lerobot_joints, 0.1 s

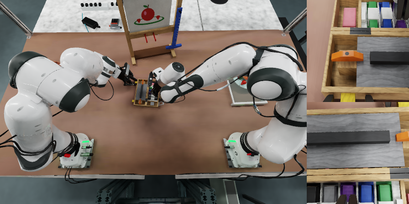R joints 35 35 21 -118 13 173 -46, 367 37 36, 4 41 -91, 100 -10 0, 5. L joints 113 -37 -140 -125 -93 125 137, 456 171 27, -7 -64 -77, -100 9 1, 37. Camera -58 18 928, 36 1 -93, 0 -100 -1
{"right_j1.pos": 34.8, "right_j2.pos": 35.5, "right_j3.pos": 20.8, "right_j4.pos": -118.5, "right_j5.pos": 13.0, "right_j6.pos": 172.8, "right_j7.pos": -46.2, "right_grip.pos": 6, "left_j1.pos": 113.0, "left_j2.pos": -36.5, "left_j3.pos": -139.5, "left_j4.pos": -125.1, "left_j5.pos": -93.1, "left_j6.pos": 124.6, "left_j7.pos": 137.0, "left_grip.pos": 41}

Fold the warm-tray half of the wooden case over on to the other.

{"right_j1.pos": 34.7, "right_j2.pos": 35.8, "right_j3.pos": 20.8, "right_j4.pos": -118.6, "right_j5.pos": 12.9, "right_j6.pos": 172.8, "right_j7.pos": -46.3, "right_grip.pos": 7, "left_j1.pos": 113.1, "left_j2.pos": -36.7, "left_j3.pos": -139.6, "left_j4.pos": -125.1, "left_j5.pos": -93.5, "left_j6.pos": 124.9, "left_j7.pos": 138.0, "left_grip.pos": 40}
